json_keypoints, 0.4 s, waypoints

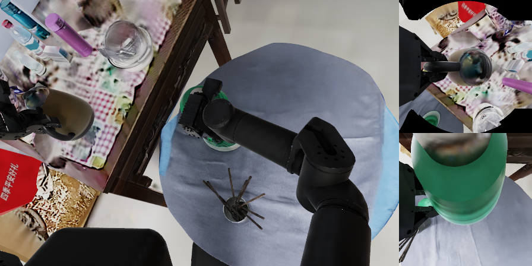R 445 53 197, 7 10 -99, -26 -96 -11, 26. L 431 570 365, 30 17 -94, 50 -87 0, 24. Camera 149 -210 1062, 32 33 -89, 10 -95 -31
{"right": {"points": [436.5, 41.3, 316.0, 450.8, 74.8, 199.4, 438.8, 31.0, 194.3]}, "left": {"points": [395.3, 549.8, 477.9, 441.6, 550.8, 365.0, 419.8, 589.0, 365.0]}}

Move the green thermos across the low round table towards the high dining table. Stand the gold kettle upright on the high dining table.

{"right": {"points": [434.8, 45.8, 311.1, 445.9, 67.1, 193.1, 440.6, 47.9, 190.8]}, "left": {"points": [393.7, 609.4, 454.0, 432.1, 626.4, 341.1, 420.1, 642.4, 341.2]}}
